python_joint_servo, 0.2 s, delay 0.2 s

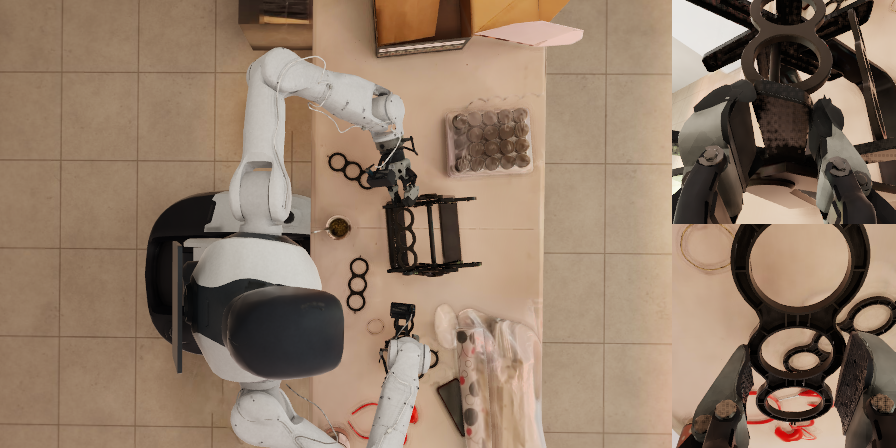R joints 10 -55 -35 -103 -17 -11 59, 353 -157 122, 2 -1 -100, 100 -7 2, 53. L joints 73 -11 -47 -97 88 -17 55, 342 243 276, 26 -94 -22, -80 -8 -59, 30. Camera 199 180 2010, -2 0 -100, 100 1 -2
right.servo_j([0.183, -0.957, -0.609, -1.806, -0.290, -0.195, 1.036])
right.gripper.move(0.053)
left.servo_j([1.272, -0.192, -0.821, -1.689, 1.537, -0.304, 0.963])
left.gripper.move(0.030)

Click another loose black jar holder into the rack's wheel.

right.servo_j([0.379, -0.983, -0.460, -1.890, -0.113, -0.217, 1.202])
right.gripper.move(0.012)
left.servo_j([1.385, -0.207, -0.785, -1.686, 1.676, 0.126, 0.983])
left.gripper.move(0.019)
